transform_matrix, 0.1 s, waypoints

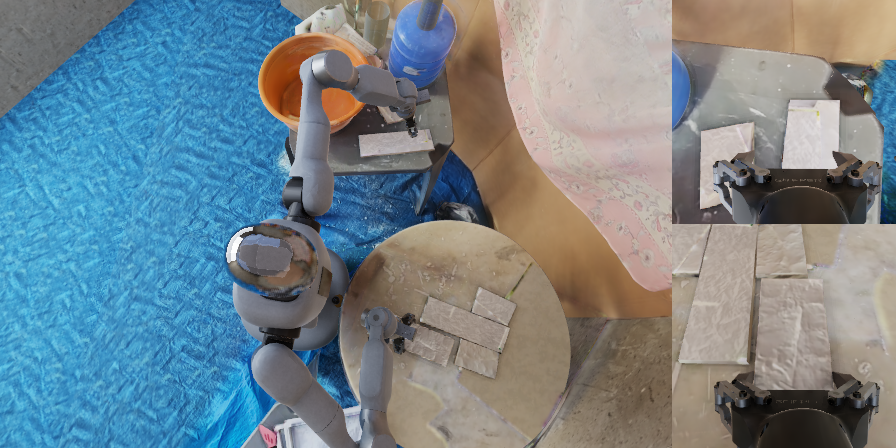R 414 -101 73, 49 -11 -87, -21 -98 1, 99. L 304 726 94, 27 16 -95, 38 -92 -5, 102. Camera 133 -81 1532, -4 23 -97, 98 18 0
right matrix: 0.848 -0.211 0.487 0.414 -0.181 -0.977 -0.110 -0.101 0.499 0.005 -0.867 0.073; gripper: 0.099
left matrix: 0.885 0.378 0.272 0.304 0.345 -0.924 0.164 0.726 0.313 -0.051 -0.948 0.094; gripper: 0.102

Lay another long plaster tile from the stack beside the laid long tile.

right matrix: 0.847 -0.213 0.486 0.414 -0.183 -0.977 -0.108 -0.100 0.498 0.003 -0.867 0.073; gripper: 0.078
left matrix: 0.882 0.392 0.260 0.251 0.355 -0.918 0.180 0.816 0.309 -0.066 -0.949 0.059
